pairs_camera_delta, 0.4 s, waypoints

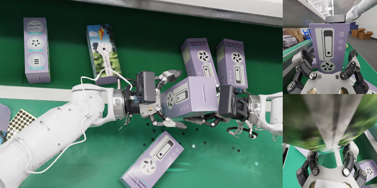R 121 22 723, -97 -12 20, 17 -95 26, 84. L 108 13 670, 100 -7 -5, 6 98 -20, 120. Camera 849, 23 -34 -91

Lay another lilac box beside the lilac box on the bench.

R: position x=+0 y=+0 z=-1 rotation rx=+0.0 ry=-0.1 rz=+0.1 grip=-26 | L: position x=+0 y=+0 z=+0 rotation rx=+0.1 ry=+0.0 rz=+0.1 grip=-40
